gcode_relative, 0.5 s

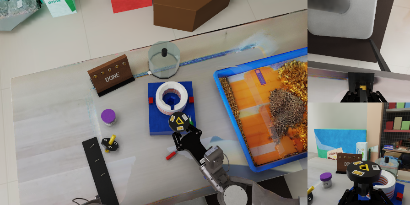R 374 -120 146, 95 30 1, 30 -95 0, 20. L 192 154 20, 2 0 -100, -10 100 0, 12. Camera 160 26 985, 34 -11 -93, -31 -95 0

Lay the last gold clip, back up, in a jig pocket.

T1 G91 G1 X0.0 Y0.0 Z0.0 A0.0 B0.0 C0.0 S0.0
T2 G91 G1 X32.0 Y-15.6 Z9.1 A-3.9 B7.0 C12.8 S4.5
